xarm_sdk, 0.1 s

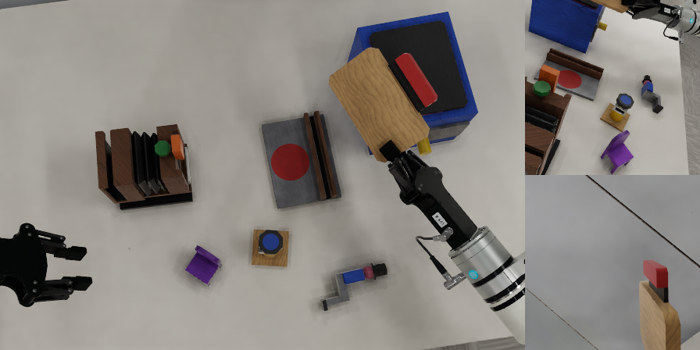R 374 -167 164, 87 49 6, 37 -57 -74, 11. L 286 221 186, -11 -75 -66, -93 -16 34, 33. Camera 168 24 921, 26 -4 -97, -14 -99 0
right.set_servo_cartesian([374.5, -167.0, 164.1, -85.4, -42.3, -63.8])
right.set_gripper_position(155)
left.set_servo_cartesian([286.0, 220.8, 186.0, 152.8, -42.3, -60.9])
left.set_gripper_position(477)

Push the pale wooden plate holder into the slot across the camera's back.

right.set_servo_cartesian([365.2, -156.7, 165.0, -86.8, -50.9, -58.9])
right.set_gripper_position(0)
left.set_servo_cartesian([283.7, 204.9, 191.5, 144.2, -41.2, -48.2])
left.set_gripper_position(461)
